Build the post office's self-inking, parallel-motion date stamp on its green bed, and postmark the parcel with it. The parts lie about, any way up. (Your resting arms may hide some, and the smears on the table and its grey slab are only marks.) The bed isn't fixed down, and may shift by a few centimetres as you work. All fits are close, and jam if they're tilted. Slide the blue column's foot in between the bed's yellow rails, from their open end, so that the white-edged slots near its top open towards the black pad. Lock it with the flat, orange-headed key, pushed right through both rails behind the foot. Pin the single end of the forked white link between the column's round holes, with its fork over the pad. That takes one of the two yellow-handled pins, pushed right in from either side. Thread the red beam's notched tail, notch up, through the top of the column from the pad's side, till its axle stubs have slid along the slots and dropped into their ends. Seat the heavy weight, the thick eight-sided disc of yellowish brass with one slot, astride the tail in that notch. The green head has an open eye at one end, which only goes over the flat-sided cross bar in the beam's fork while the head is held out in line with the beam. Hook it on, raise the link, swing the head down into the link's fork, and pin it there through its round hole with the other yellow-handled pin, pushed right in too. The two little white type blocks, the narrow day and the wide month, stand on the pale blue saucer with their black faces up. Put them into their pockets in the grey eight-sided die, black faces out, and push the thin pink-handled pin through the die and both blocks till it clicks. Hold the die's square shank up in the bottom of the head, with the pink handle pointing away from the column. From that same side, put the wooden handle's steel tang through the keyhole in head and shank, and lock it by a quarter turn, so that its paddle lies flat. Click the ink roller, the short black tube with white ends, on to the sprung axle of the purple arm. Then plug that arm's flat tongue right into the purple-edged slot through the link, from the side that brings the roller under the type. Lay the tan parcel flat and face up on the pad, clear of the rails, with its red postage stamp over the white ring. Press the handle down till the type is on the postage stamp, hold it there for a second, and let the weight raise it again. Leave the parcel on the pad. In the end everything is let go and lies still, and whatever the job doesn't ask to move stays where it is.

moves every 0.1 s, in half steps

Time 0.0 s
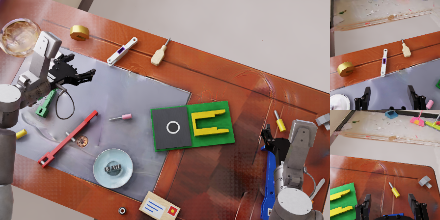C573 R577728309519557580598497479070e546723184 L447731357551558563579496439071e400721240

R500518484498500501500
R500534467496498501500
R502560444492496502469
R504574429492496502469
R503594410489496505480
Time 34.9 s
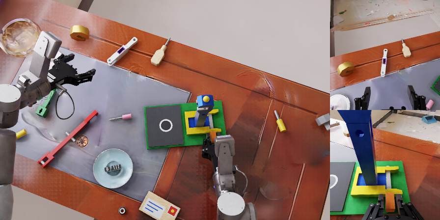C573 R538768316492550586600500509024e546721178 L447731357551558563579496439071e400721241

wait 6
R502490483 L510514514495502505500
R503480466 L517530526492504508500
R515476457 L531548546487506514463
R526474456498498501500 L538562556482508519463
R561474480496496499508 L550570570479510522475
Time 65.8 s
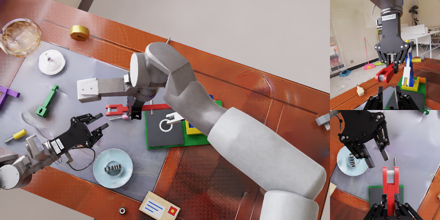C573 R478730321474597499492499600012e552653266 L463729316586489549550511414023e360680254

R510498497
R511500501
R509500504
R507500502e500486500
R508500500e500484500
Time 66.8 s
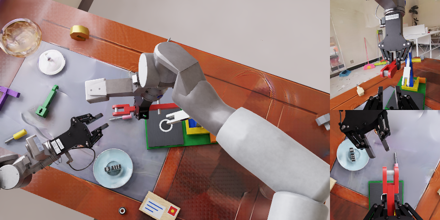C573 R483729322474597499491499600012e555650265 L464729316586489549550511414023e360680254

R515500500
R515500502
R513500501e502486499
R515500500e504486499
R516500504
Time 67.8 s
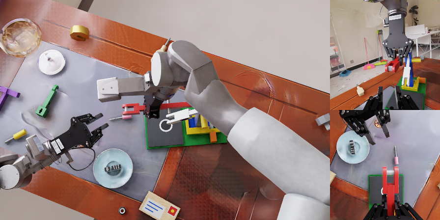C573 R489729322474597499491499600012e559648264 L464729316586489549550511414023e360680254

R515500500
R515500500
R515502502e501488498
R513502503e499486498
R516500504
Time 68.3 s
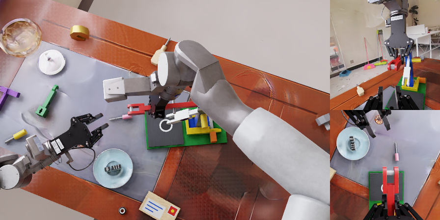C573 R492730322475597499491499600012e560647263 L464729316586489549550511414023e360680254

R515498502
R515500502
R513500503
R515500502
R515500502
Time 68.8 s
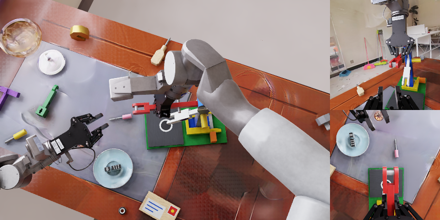C573 R496729323474597499491499600012e562646263 L464729316586489549550511414023e360680254

R515500502
R515500502
R515500502
R515500502e501488498
R515500502e501486498
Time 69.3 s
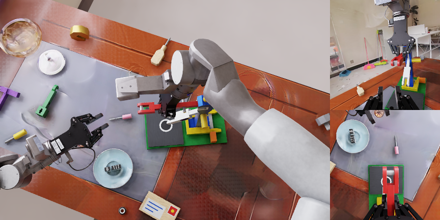C573 R499729323474597499491499600012e564645262 L464729316586489549550511414023e360680254

R515500502
R513500503
R513500503
R513500503
R515500502
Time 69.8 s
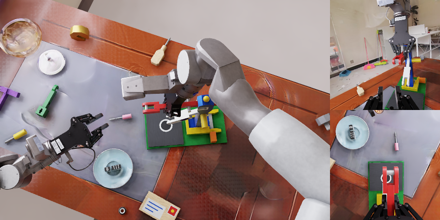C573 R502730323474597499491499600012e565644261 L464729316586489549550511414023e360680254

R517500502
R515500502
R515500502e499488498
R515500502e499486498
R516498504
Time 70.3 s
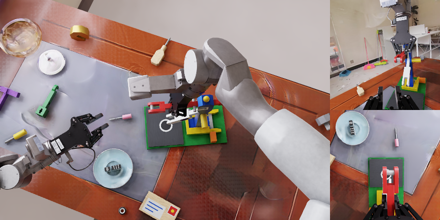C573 R505730324475597499491499600012e566642260 L464729316586489549550511414023e360680254

R513498503
R515500502
R515500502
R515500502
R516500504
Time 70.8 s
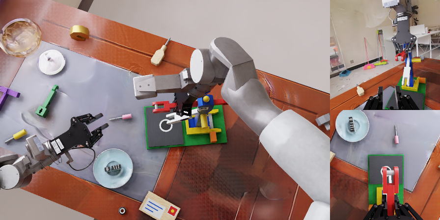C573 R508729324474597499491499600012e567642259 L464729316586489549550511414023e360680254

R516500504
R515500502
R517500502e499488498
R513500503e496486499
R511500503
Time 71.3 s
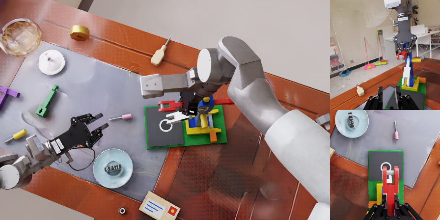C573 R512729324475597499491499600012e568640259 L464729316586489549550511414023e360680254

R507500502
R504500501
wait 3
R501502502
R500504500
R500506500
R499508498
R499508498
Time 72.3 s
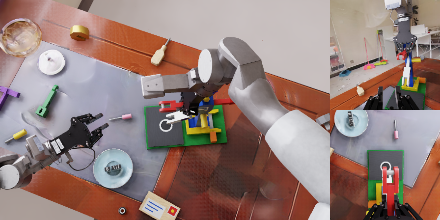C573 R512730324475597499491499600012e568641259 L464729316586489549550511414023e360680254

R499506498
R500504500
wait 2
R498496499497500511490
R498488499494500524490
R501484502496502532490
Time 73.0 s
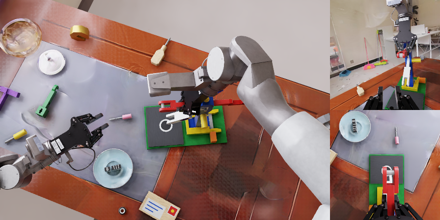C573 R512729324464593497490500600012e571643257 L464729316586489549550511414023e360680254

R499484502496502532490
R500484500496502530490
R501484502496502532490
R502486501496502532490
R504488501496502530490e514522490
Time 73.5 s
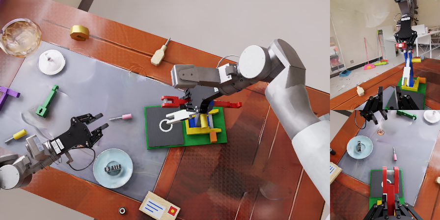C573 R512724324439579494491500600012e577650254 L464729316586489549550511414023e360680254

R502492499498502517514e507508496
R504500501499502504508
R498500499501500502506
hold
hold
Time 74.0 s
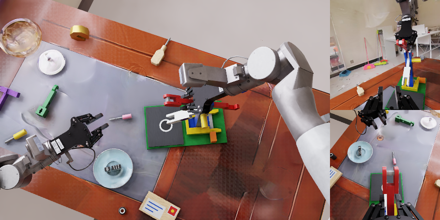C573 R512723324435576495492500600020e578650253 L464729316586489549550511414023e360679254

hold
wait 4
R513484503 L491508521495492503500
R526470504 L484516541489486505500
R535460507 L474522567482478509540
R535458507 L469528585474470513540
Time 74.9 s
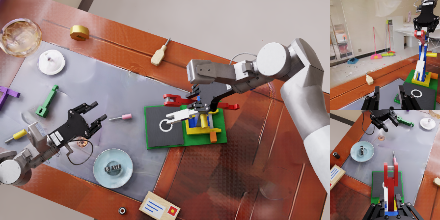C573 R517718324435576494491501600020e579649252 L459734327579501561561504421045e360678256

R522474506 L461530603471464514535
R508490506 L459534612469462515516
Re493482504 L457532619467460515506
Re491478504 L457530619467460515500
R504500501 L460528620469460515500e528554511
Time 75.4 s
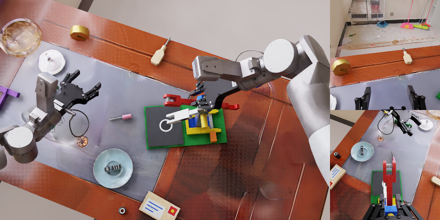C573 R518716325435575494492500600020e579645252 L447747355550535579586494449070e363681260

L459528625469458515500e544574517
L455526628470456512500
L458524629471458514500
L463524617472462512500
Re491484504 L468518606476464511500
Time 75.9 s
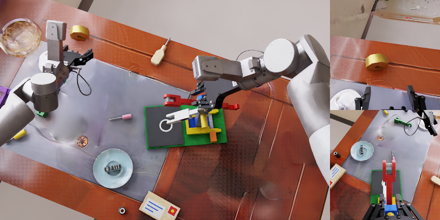C573 R518716325435575495492500600020e579645252 L435757384513564576599497485070e378697271

Re491482504 L474516581482472509500
R504502501 L484510564485480506500
L488506534492490502500
L498496515
hold
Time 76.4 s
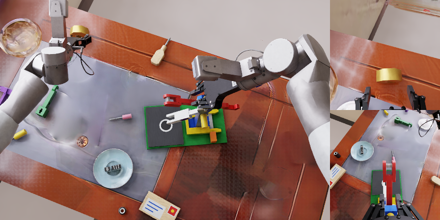C573 R518716325435576494492500600020e578643253 L432759394502570571600500497070e391700280

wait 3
L501512510
L503524518501498502500
L506528521
L508526521
L501520520
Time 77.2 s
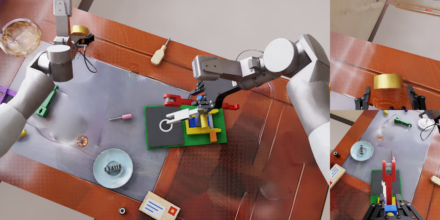C573 R518716325435576495492500600020e578643253 L433765399501570571600500498070e395701283

L499518519
L500516516
L500514516
L499510513
L500506508
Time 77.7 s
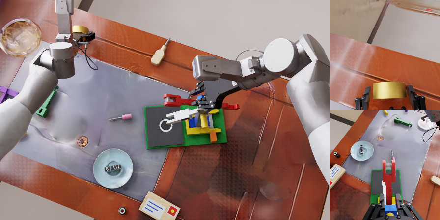C573 R518716325435576494492500600020e578643253 L433768403501570571600501498070e399701285

L501504504500500500475
L501500502500500500475
L500498500500500500484
L500498500500500500487
L500500500500500500487
L500500500500500500487
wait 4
R515480500 L500478500
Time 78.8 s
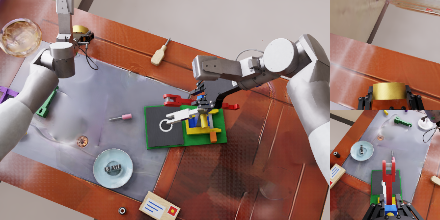C573 R519716325435576494491500600020e579642252 L433769402501571570600500498058e400701286

R530462502 L500456500
R563462496502510499500 L526440504504506501490
R586472481504518501500 L552438503504512501490
R611502460505528503500 L592450494504520499490
R621526447505534503500 L614456493504526499490
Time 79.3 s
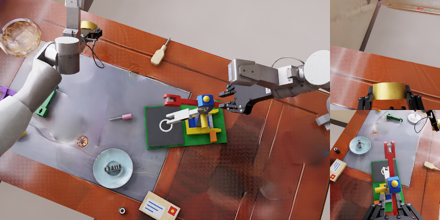C573 R538711320434575506506497600020e590639239 L445759400508571570599502487058e399700287

R626536438503538503500 L627464487502528499490
R624534438503538503500 L625462489504528499490e541506514
R624534438503538505500 L624460490504528499490e543504513
R622534439503538505500 L623462488504528499490
R612532446503534503500e528540393 L622458482506528500490
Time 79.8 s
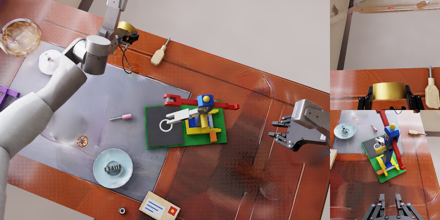C573 R570720305438573530538495592020e604643211 L476753395524571566593503463058e408700290

R601528451505530503500e518540404 L618458475505528503490
R575522462503524503500 L617456465505530505490
R558520468501520502500 L616450461507532504490
R529510484502510501500 L615452457507532504490
R510506491 L613452458507530504490e545492513
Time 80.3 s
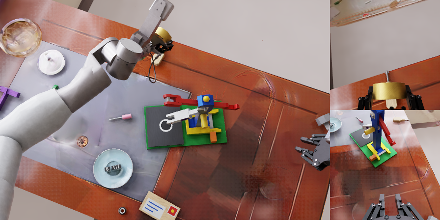C573 R585724298443570542553493585020e606649197 L503745385538571560579509439058e417697294

L612452454508532506490e547492512
L613452449508532506490
L606452441511532510490
L602454434511534511490
L598456426512536513490
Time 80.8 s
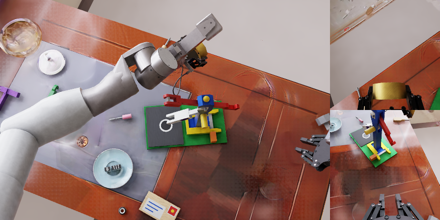C573 R585724298443570542553493585020e606649196 L529737369547572551557520420058e428693298

L595454427514536515490
L589456421515538517490
L585458415518540520490
L573464415521540525490
L562468415524538527490
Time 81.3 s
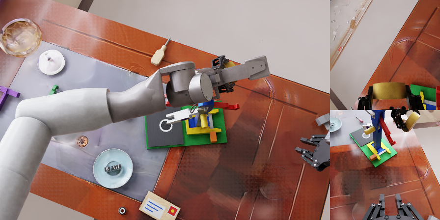C573 R585724298443570542553493585020e606649196 L548731347547576544521539410058e438683302

L546472426526536528490
L535476431527534530490e546424517
L521480445529530532490e543418513
L509480456532530533490
L503486466526524528490
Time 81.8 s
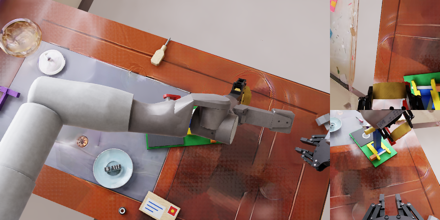C573 R585724298443570542553493585020e606649196 L553729331537579548483557420058e449666305

L504484474525520522490
L504484491518512512490
L505486503509504502490
L502492506
L503494503
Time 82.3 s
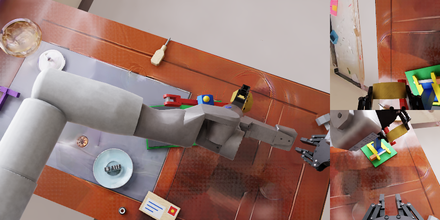C573 R585724298443570542553493585020e606649196 L553728328535578552473562426058e453658304

L503494505
L503492505
L503492503
L503492503
L502496506
L500500508
L500502506
L499502504
L499500504e504480499
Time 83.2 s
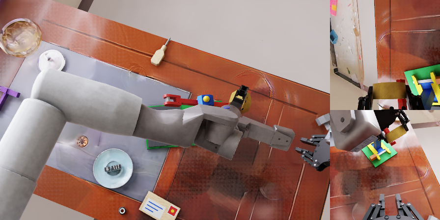C573 R585724298443570542553493585020e606649196 L552730328535578552473561426058e453659304

L499500504e506474498
L503492510506500498490
L502496506
L499504502
L496506501e504484499
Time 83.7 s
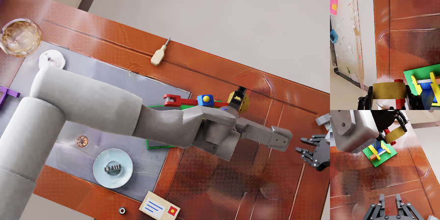C573 R585724298443570542553493585020e606649196 L551732328535578552473561426058e453657304

L497506503e504478499
L498500509
L497504505
L497504503
L497506503e504486499
